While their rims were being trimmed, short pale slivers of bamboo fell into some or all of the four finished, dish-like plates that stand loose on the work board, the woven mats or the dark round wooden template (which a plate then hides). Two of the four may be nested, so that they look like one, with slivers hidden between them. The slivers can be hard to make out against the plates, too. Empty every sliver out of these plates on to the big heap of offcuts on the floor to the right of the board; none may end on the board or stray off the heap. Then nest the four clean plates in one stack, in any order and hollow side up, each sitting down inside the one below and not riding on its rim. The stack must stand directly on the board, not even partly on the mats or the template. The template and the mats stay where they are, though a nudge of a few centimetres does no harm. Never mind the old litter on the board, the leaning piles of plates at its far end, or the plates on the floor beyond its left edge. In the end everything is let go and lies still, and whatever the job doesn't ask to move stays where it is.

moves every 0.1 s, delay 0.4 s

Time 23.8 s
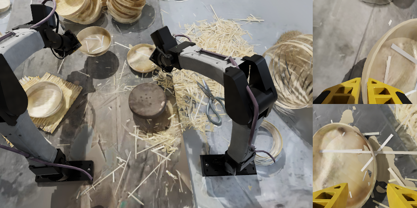C567 R512654370483581556583542464042 L422648382513581557582459540004

R539482482 L527493465496502499500
R531481488 L523493473
R527486488500499500500 L523497472
R528494486 L524503467496500500500
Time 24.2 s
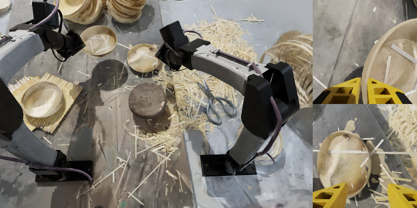C567 R520646366484580557583543464042 L430642374514581556583459538004

R532497483497499499500 L529506462495501500500
R524496489 L521505471496500500500
R513496495 L520507472496500500500
R506500498499500500500 L521512468495500500500
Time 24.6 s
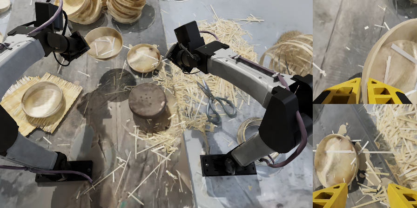C567 R529641361484580558583543464042 L438636366517581556584459535004

R505502499 L527514462495501500500
R505501500 L521512470496500500500
R505501500 L520511470496499501500
R505501500 L521513468496499501500
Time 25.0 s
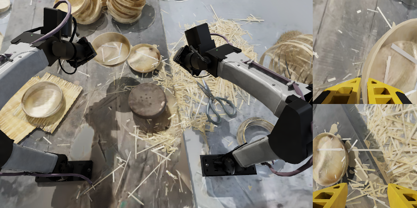C567 R535641357484581556583542464042 L447634357518581555585459532004

R505501500 L526515462495500501500
R504501500 L518514471496499501500
R503501500 L517514471496498501500
L518516469496498502500
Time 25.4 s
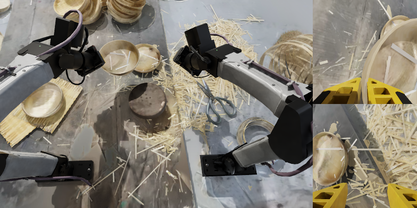C567 R535641357484581556583541464042 L455634349520581554586459530004

L524517463496499501500
L516516471496498501500
L515516472496498502500
L517517470496498502500
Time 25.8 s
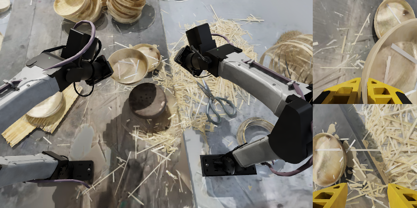C567 R536641357484582556583541463042 L463635340522582553587459528004

L521517465496499502500
L514516472496498502500
L509517477497497503500
L507519479497496503500
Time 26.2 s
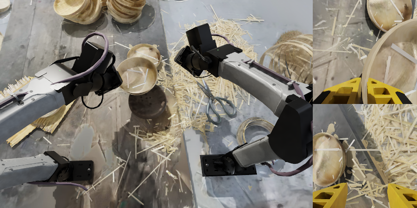C567 R536641357484582555583541463042 L472635331524582552587459525004

L506519480497497503500
L501522486497497503500
L497524491497497503500
L495525494498497503500
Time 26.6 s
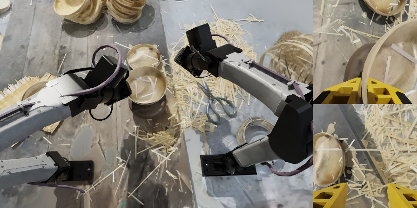C567 R536641357484582555583541463042 L479637322525582551588459524004

L496524495498498503500
L496523494498499504500
L496523495498499504500
L496524495497499504500
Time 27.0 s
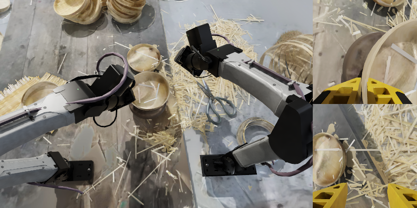C567 R536641357484582555583541463042 L481639319524583550588459525004

L495525495497499504500
L495524495497499504500
L495522495497499504500
L495520495497499504500
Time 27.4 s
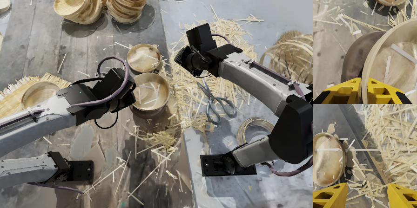C567 R536641357484582555583541463042 L482642319525582551587458525004

L496519495497499504500
L496519495497499504500
L495519495497499504500
L496515496497499504500
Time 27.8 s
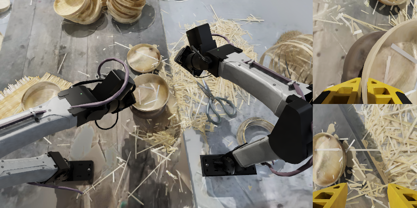C567 R536641357484582555583541463042 L482643319525582551587458525004

L498508498
L499503499
hold
hold
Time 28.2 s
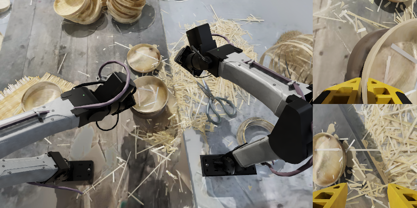C567 R536641357484582555583541463042 L481646318523584550588460526004

hold
hold
L500501499500500500528
L500501500500500500528
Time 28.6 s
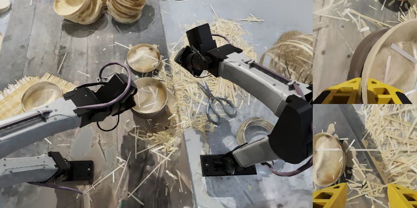C567 R536641357484582555583541463042 L480647318521584550588462527004

L500500500500500500514
hold
hold
hold
L503490503502500497500
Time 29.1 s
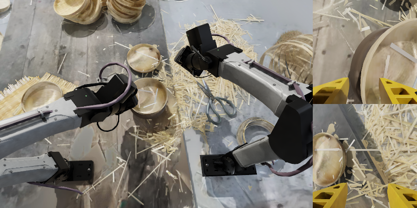C567 R536641357484582555583541463042 L480648317521584550588462527031

L505479505504500495500
R495496487500498500500 L502467504504501495508
R490493473499497500500 L499455502504500496508
R485490463500496500500 L498445503504500495500
R484492471500497501500 L500452505505501494500
R486494471500498500500 L490467504505500495500
R487496468499499499500 L476481502503500498500
R484494461499498499500 L467487500
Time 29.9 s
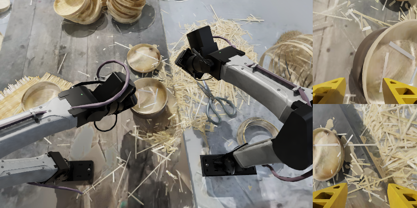C567 R536640352483582554584541465042 L479643316520585549589463528039

R488493472 L473493497501502500500
R489493473501501500500 L470500496501502501500
R489495469500500499500 L466503496
R486495463500499499500 L458504497501502501500
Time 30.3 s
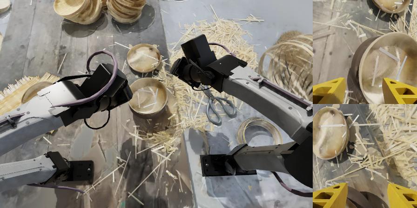C567 R530637340479583552586541470042 L475634318522582553587459528039

R490495473 L470500497502503500500
R491495477501502500500 L471501496502504500500
R492497476500502499500 L468503496501504500500
R490496472500500499500 L461504497502504500500
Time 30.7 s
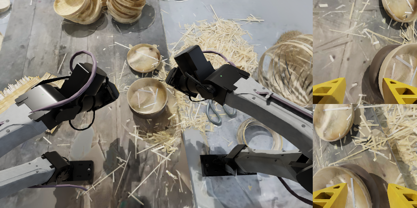C567 R525634329477583551588541474042 L463635318519582554586460530039

R493496480 L473502496502505500500
R496497491501503500500 L475502495501507501500
R499499499501504499500 L472503496501506500500
R500500501501503499500 L464504496502505501500
